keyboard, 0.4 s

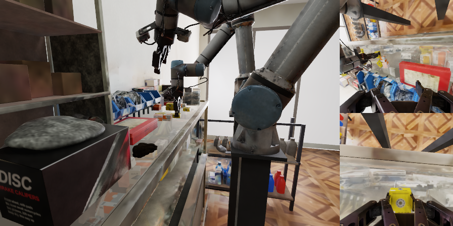R 45 240 1184, 0 100 0, -20 0 -98, 43. L -38 -30 808, -15 79 60, -32 54 -78, 74. Camera 264, 0 19 98, 100 0 0

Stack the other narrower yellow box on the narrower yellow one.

R> d25 r34 w80 q24 x40 L> x1
